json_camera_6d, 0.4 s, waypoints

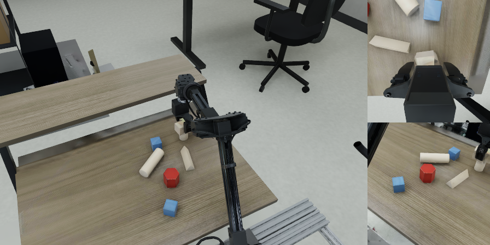R 1 2 872, -2 73 68, -44 -62 65, 56. Camera 668, 1 -73 -68
{"arm": {"position": [0.001, 0.002, 0.872], "rotation": [-0.899, 0.289, -0.329, -0.438, -0.619, 0.652], "gripper": 0.056}}

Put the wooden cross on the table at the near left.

{"arm": {"position": [0.004, 0.006, 0.876], "rotation": [-0.902, 0.290, -0.320, -0.431, -0.617, 0.658], "gripper": 0.037}}
